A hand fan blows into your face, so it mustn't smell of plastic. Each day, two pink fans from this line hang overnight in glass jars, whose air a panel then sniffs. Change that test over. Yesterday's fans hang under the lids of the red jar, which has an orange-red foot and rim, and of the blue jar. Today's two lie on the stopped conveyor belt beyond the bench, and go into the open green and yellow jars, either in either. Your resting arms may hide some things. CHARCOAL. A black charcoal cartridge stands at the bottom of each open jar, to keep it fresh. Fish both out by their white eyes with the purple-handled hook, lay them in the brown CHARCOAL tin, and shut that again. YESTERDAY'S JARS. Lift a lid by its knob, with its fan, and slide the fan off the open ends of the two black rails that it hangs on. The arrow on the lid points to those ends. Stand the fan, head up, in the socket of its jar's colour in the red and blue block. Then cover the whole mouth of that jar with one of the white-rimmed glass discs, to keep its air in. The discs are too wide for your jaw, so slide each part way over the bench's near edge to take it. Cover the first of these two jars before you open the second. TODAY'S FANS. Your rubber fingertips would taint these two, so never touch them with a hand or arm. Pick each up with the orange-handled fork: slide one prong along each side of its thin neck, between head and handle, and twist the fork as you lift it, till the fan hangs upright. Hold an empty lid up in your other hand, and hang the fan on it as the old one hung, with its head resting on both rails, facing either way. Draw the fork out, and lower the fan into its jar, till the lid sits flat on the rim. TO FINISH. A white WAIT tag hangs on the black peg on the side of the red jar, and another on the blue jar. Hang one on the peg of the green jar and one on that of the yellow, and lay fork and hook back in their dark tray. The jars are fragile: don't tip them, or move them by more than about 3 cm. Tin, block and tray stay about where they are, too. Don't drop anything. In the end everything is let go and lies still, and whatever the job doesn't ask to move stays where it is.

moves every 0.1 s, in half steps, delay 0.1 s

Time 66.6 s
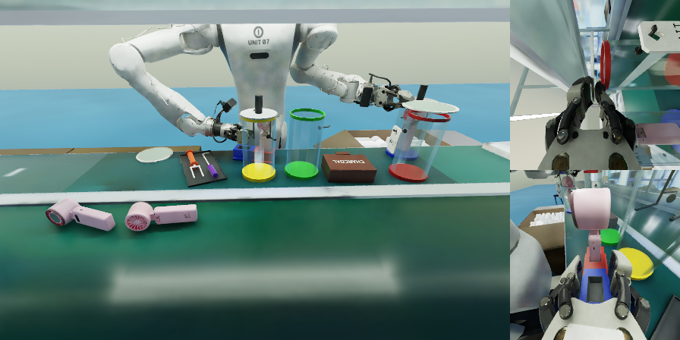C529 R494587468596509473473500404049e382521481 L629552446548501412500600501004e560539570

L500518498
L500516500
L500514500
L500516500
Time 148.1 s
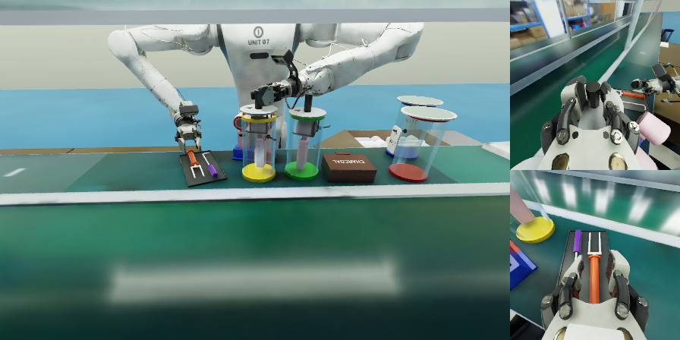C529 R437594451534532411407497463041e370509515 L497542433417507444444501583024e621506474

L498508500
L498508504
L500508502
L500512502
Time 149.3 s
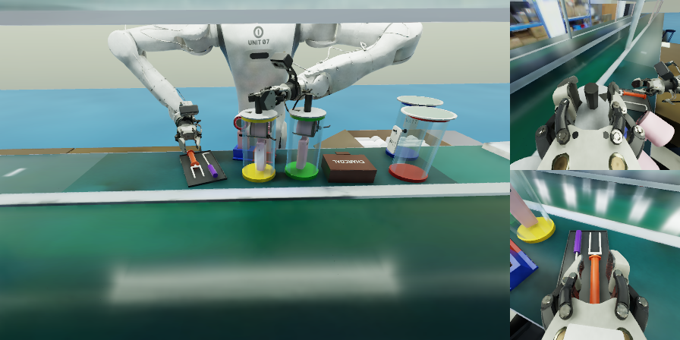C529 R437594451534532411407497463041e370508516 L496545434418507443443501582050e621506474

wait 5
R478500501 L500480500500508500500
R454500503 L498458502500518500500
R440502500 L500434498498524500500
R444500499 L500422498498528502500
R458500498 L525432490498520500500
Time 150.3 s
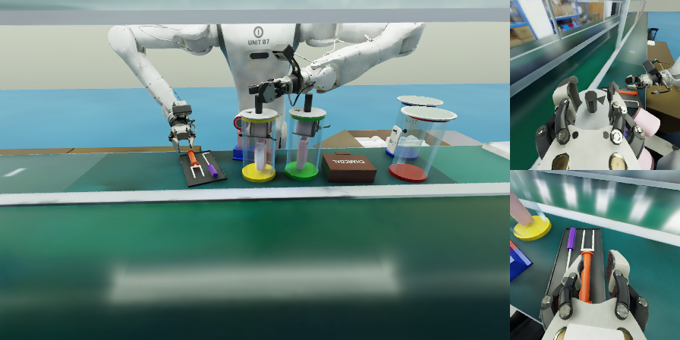C529 R429594451535532412407498463041e369505520 L496535435409508459459500591050e625500479

R468502500 L549452483496512498500
R484500499 L587468477500504498500
R492500498 L615476471502498496500
L638484470502490496496
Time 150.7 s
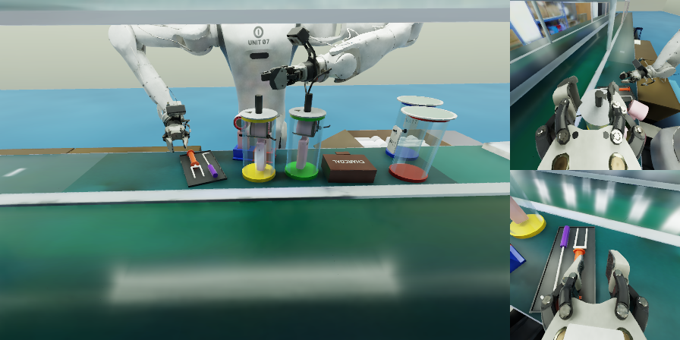C529 R425594451534532412407497463041e369503521 L511528432407510465465500594050e631495496

L645492475502488496500
L646512491502478494494
L644526502500470494495
L630548528502464498493e479458621
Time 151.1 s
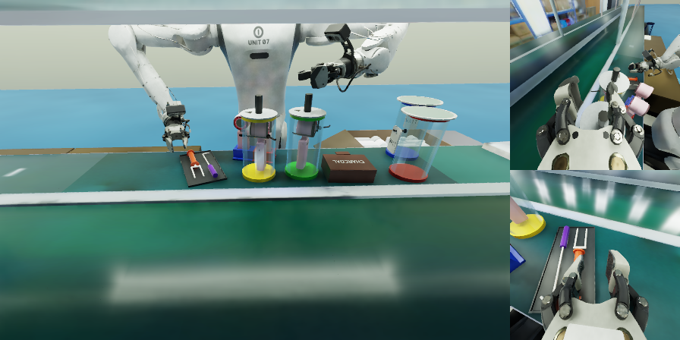C529 R425594451534532412407497463041e369503521 L540530431412513454453501588044e633492522

L621566543500458500495e470442602
L608586560502454498494
L604590564500452502500
L600590564496452506495
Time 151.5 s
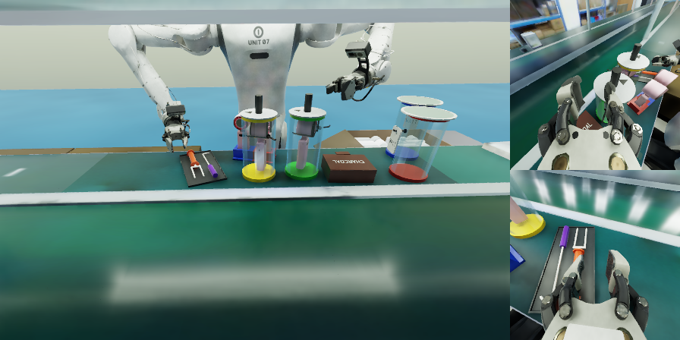C529 R425594451534532412407497463041e369503522 L566545441435510425425505566036e629486540

L604594562496452504500
L607596554496454504495e516514467
L609594544494456506500e529534440
L608598528496462506495
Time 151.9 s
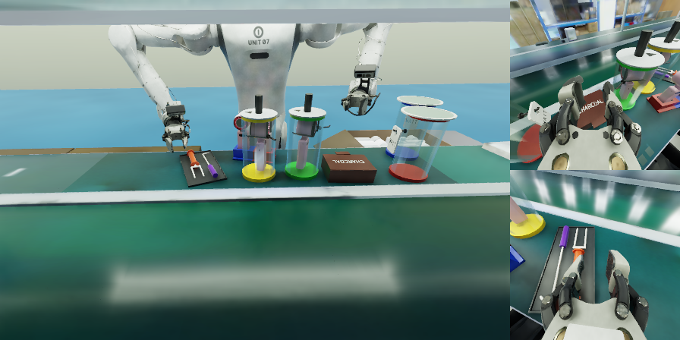C529 R425594451534532412407497463041e369503522 L586560449460503408408504540032e629488537

L611596514498464506500
L604584494498470504495
L593574483498476502500
L571552474498484502500e485564547
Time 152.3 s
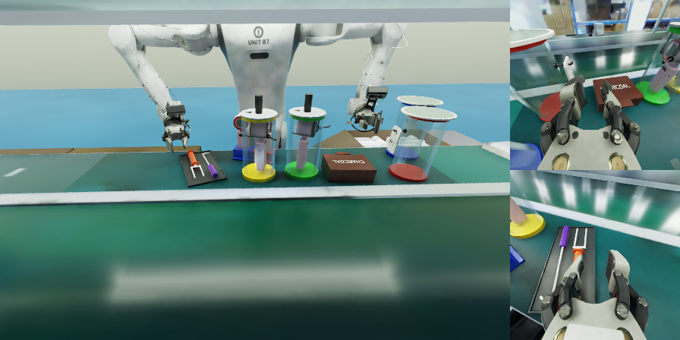C529 R425594451534532412407497463041e369503522 L607577450482501402402501518026e632499528

L555536475498486502500e480556561
L539518480496488502500
L527512484498492500500
L512506493
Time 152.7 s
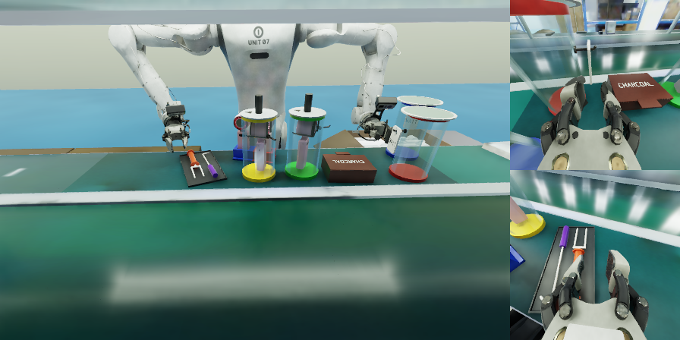C529 R425594451534532412407497463041e369503522 L616583446489500401401499511026e630507534

L504500498
hold
hold
L499498480
L498496462502498502500
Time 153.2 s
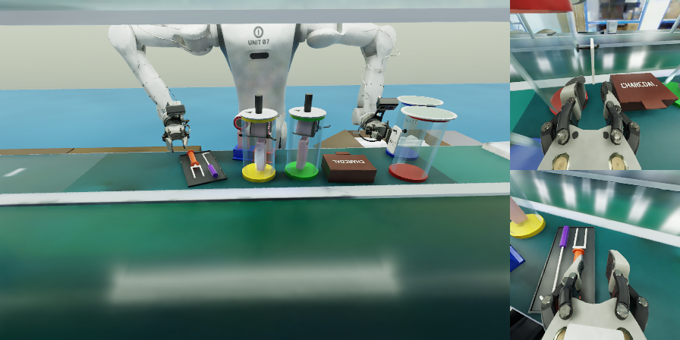C529 R425594451534532412407497463041e369503522 L616584444490502400400499510026e630508534

L495492454
L493490456
L496494464
L496496474
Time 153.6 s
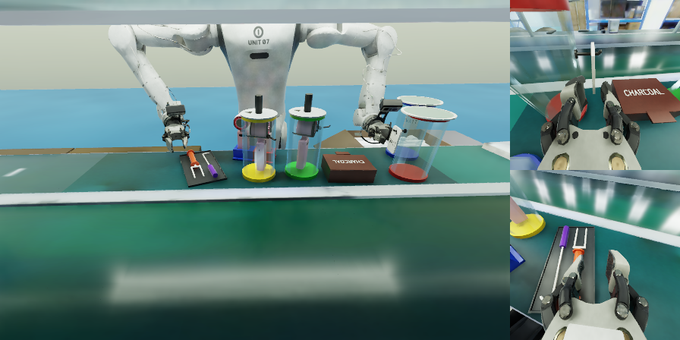C529 R425594451534532412407497463041e369503522 L615583437491502400400499509026e630509533

L499498486500500500475
L502500496500500500475e496504508
L500500500500500500486e497504510
hold
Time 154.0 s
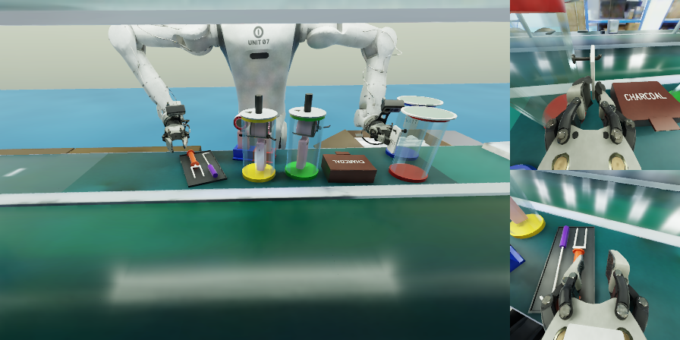C529 R425594451534532412407497463041e369503522 L615583436490502400400499510005e630510533

hold
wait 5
L490490499
L478480499
L454482505500498500497
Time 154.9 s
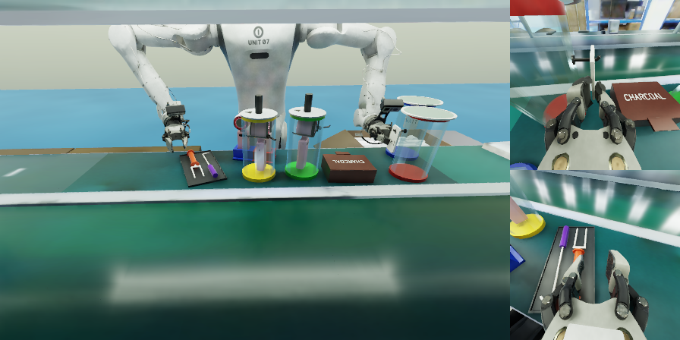C529 R425594451534532412407497463041e369503522 L613581436491502400400499509005e630510534

L436490508
L411496521498492502497
L396500532498484502497e462556562
L380500539498480504497e444574573
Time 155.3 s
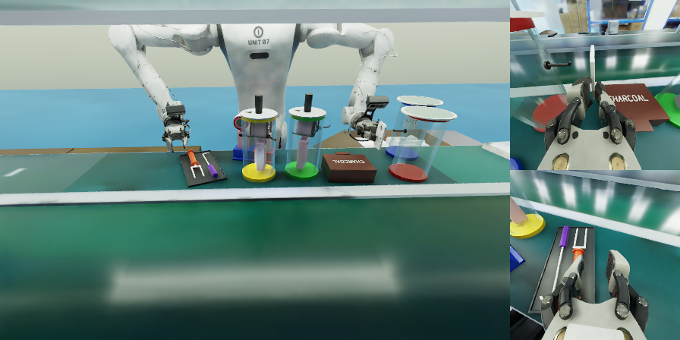C529 R425594451534532412407497463041e369503522 L597580440497501400400501503005e626514539

L380498537496478504497
L392498532496482506497
L403500528496484506497
L427502520498488502497e436552542
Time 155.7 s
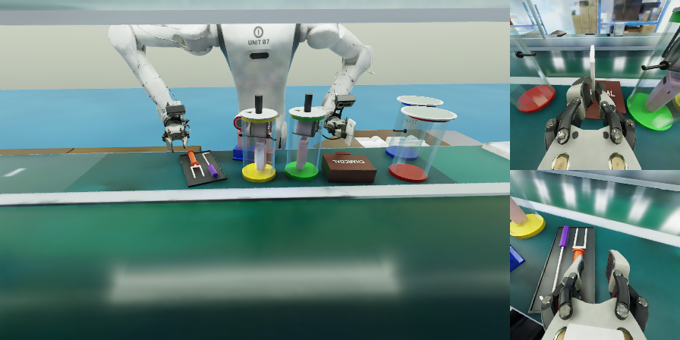C529 R425594451534532412407497463041e369503522 L576580447511499401401501489005e615527550

L445502515500492504497e440538540
L469502510500494502497
L476502507500496502497
L486502503
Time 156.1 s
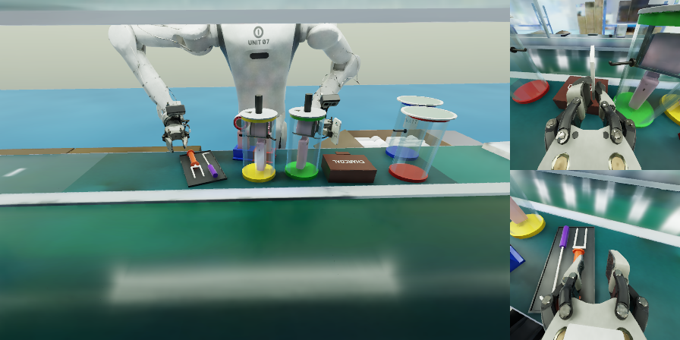C529 R425594451534532412407497463041e369503522 L568580449515499401401499485005e606534556

L494502502e485504511
Le489502511
hold
hold
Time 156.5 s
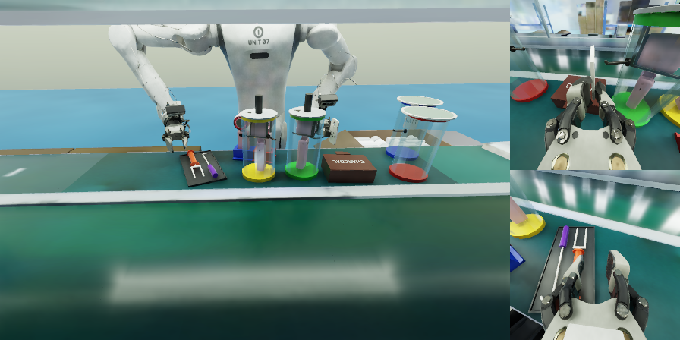C529 R425594451534532412407497463041e369503522 L567580449515498401401499485005e604535556

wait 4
L490498493498498498497
L479498487498496496497
L473502486
L473504490e459518516
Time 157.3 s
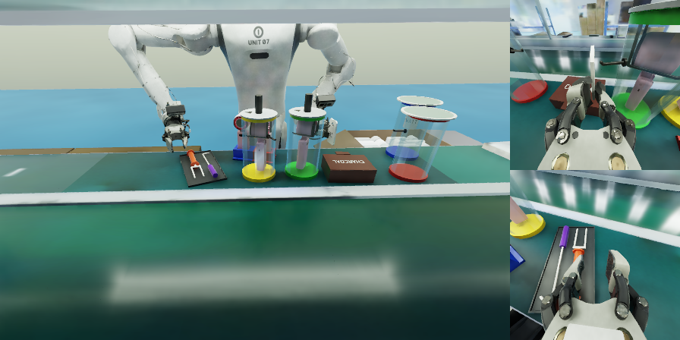C529 R425594451534532412407497463041e369503522 L564580448517498401401501483005e601537557

L480504493e457512525
L492504496
L492504496
L488502497
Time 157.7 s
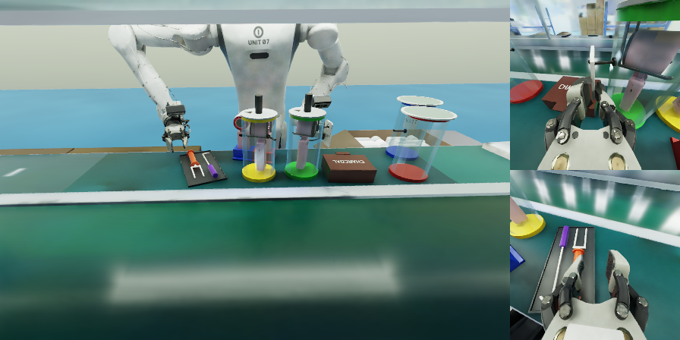C529 R425594451534532412407497463041e369503522 L561581447517497401401501483005e594540559

L488502497e469504518
L494504496e463502522
L504512500
L502510502
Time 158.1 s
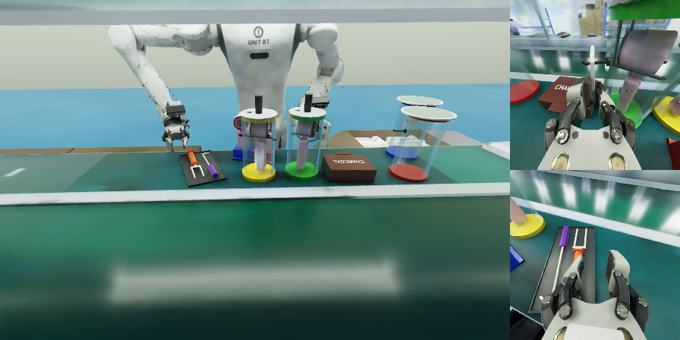C529 R425594451534532412407497463041e369503522 L559582446517498401401500483005e591541561

L500504500500500500516
L500500498500500500516e490500507
L500498498500500500512e490500507
hold
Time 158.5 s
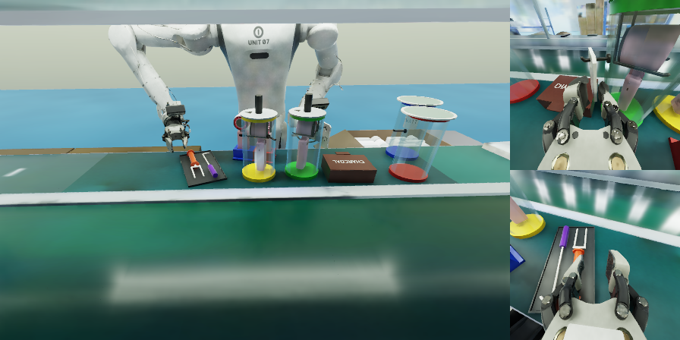C529 R425594451534532412407497463041e369503522 L559583446516498401401500484018e589541562

hold
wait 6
L495502524
L493502551
L503506556502500504500
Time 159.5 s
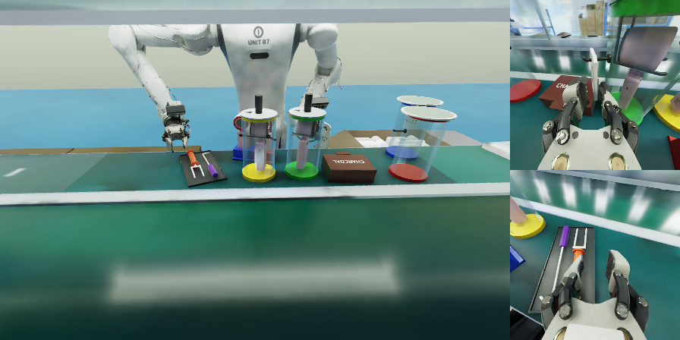C529 R425594451534532412407497463041e369503522 L559582450517496401401501483018e589538564

L517506549506500508500e492458537
L558500533511496519511e510442537
L593496523516492531511
L615490521515492543518
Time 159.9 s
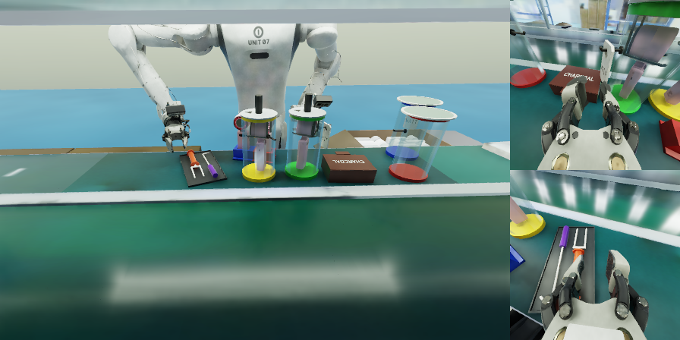C529 R425594451534532412407497463041e369503522 L569583457519507402403487480028e591527570

L622488527513490551512
L622488533511488551517
L616490537507490552512
L613492545503490554518e520406507
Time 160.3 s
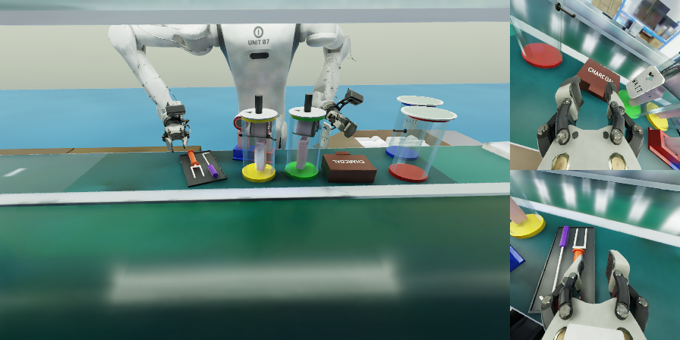C529 R425594451534532412407497463041e369503522 L593581463520522405418451471048e600509573

L615494551501488552513e516414501
L622496563499486550519
L624498569495486550513
L627498577491486549519
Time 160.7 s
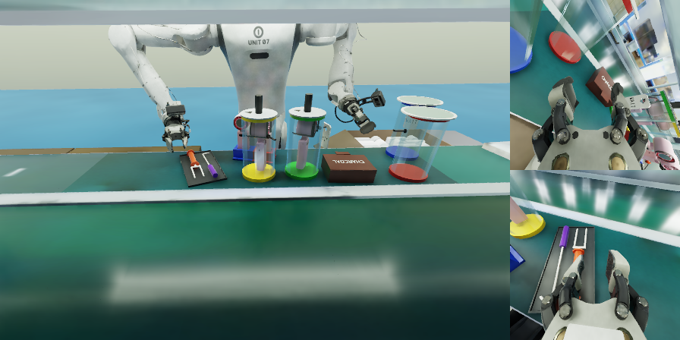C529 R425594451534532412407497463041e369503522 L616580474519527406448421467070e604494571

L627498579487488545513
L627500581482488541520
L627502579478488537514
L626494571466482534520e407620560
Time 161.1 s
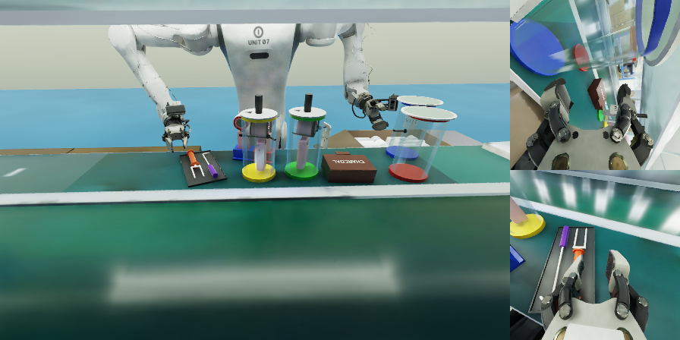C529 R425594451534532412407497463041e369503522 L637580488518524405477407472093e606493570

L634486566454480535513e430636532
L620484557454480531512e447632513
L601484546455482525506e456624499
L570488530465486516506e462602494
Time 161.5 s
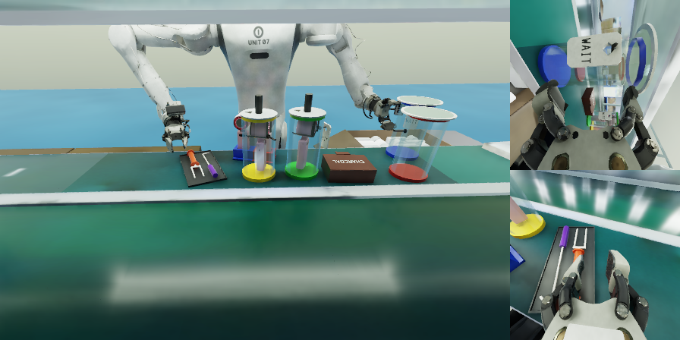C529 R425594451534532412407497463041e369503522 L655579496524508403497400491109e597508574

L543496516480490507500e469570492
L518498505492494502500
L508498502
hold
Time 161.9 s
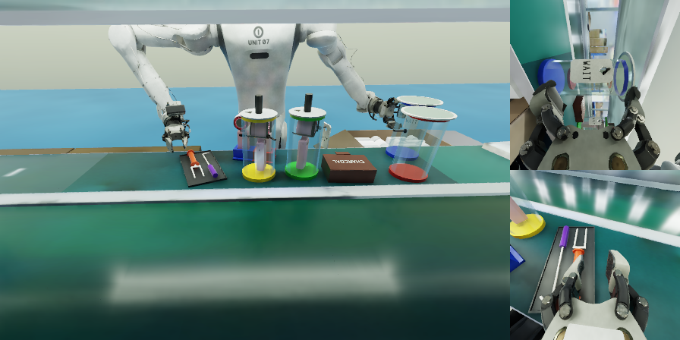C529 R425594451534532412407497463041e369503522 L660578498528500404500400500112e594520573

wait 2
L513502485498512500500
L524504469496524498500
L531500456496520498500e531554454
L525502454496512498500e516546465
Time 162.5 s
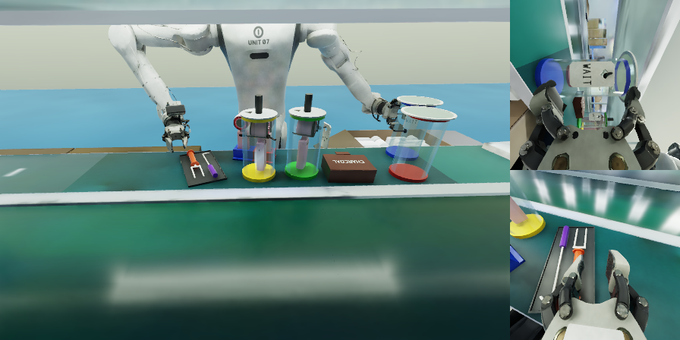C529 R425594451534532412407497463041e369503522 L663579493516499401501400501112e597524569

L516496465
L508498473
L503498486500500500460
L500500492500500502460e494506500
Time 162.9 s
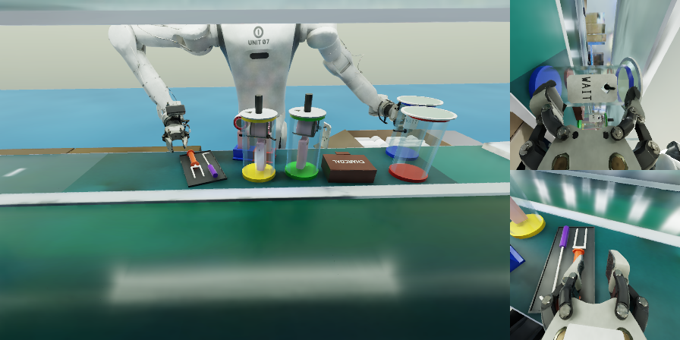C529 R425594451534532412407497463041e369503522 L665579488514497401499400503101e599528565

L498502498500500502460e494506500
L500500500500500500460
L500500500500500500460
L500500498500500500460
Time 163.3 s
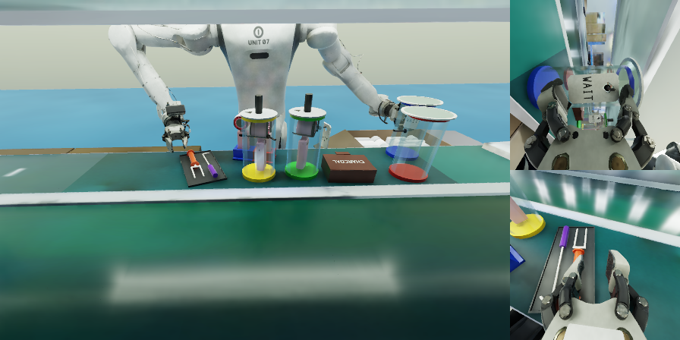C529 R425594451534532412407497463041e369503522 L665579488514497401500400503094e599529565

hold
L500500500500500500460
L500500500500500500460
L500500500500500500460
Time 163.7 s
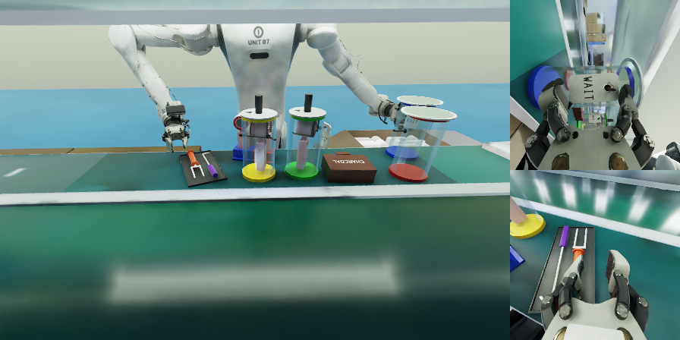C529 R425594451534532412407497463041e369503522 L665579488514497401500400503092e599529565

L505494510500500500460
L507486522
L518478539
L525474549502500498490
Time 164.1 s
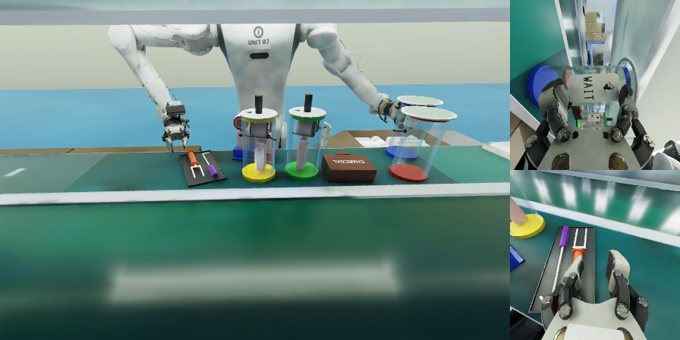C529 R425594451534532412407497463041e369503522 L666576491513497401500400503092e598527567

L515444551508504494490
L503414548514510491490e484438541
L476386539517518489490e475410554
L460370534517522485490
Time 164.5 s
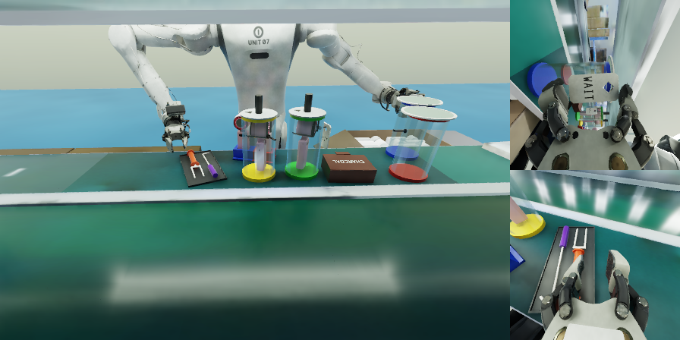C529 R425594451534532412407497463041e369503522 L666562500507504400496400496091e597516572

L430378504519528483490
L411392479519532483490
L391418450517536485490
L388436434515534485490
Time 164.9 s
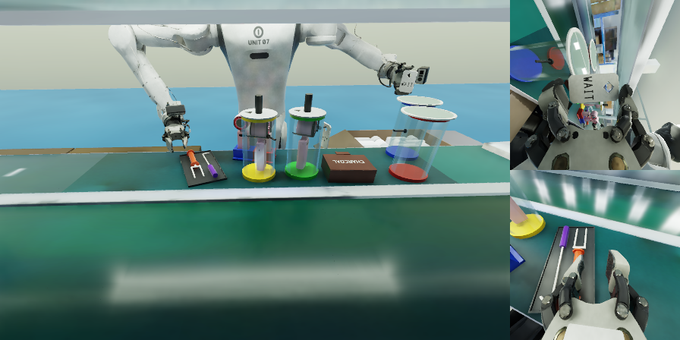C529 R425594451534532412407497463041e369503522 L649540497486517402482403486091e592496579

L385456419513534487490
L387468412511534489490
L386480407510534491490
L386486403510534493490
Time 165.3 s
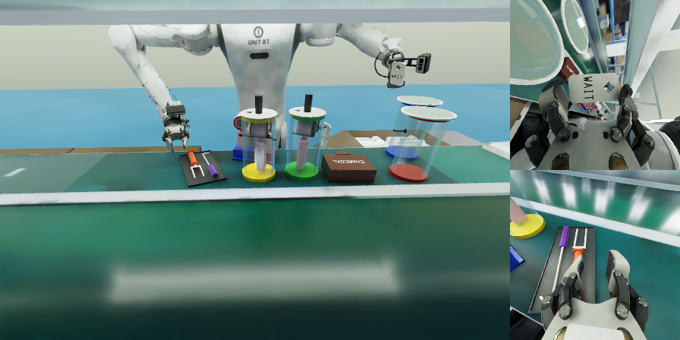C529 R425594451534532412407497463041e369503522 L624534477464528411470406483091e593484577

L386494401510534495490e548464469
L388500400508534496490e564472458
L388506402508534496490
L390508400508534498490
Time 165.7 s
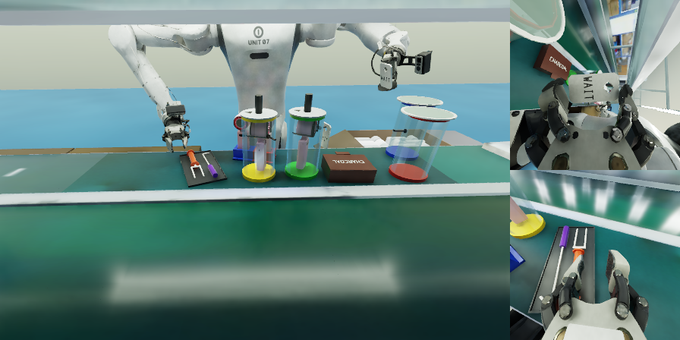C529 R425594451534532412407497463041e369503522 L605534459448533421465408484091e604481569

L390512400508534500490
L390516402506536500490
L390520404506538502490
L392524404506536504490e590522352
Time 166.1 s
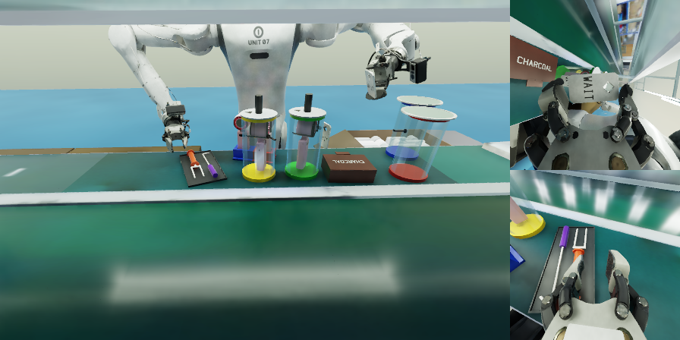C529 R425594451534532412407497463041e369503522 L583538439431537438462409488091e621484550

L392528408506536506490e572526335
L391536414506538506490
L389544418507538510490
L389548420509538512490
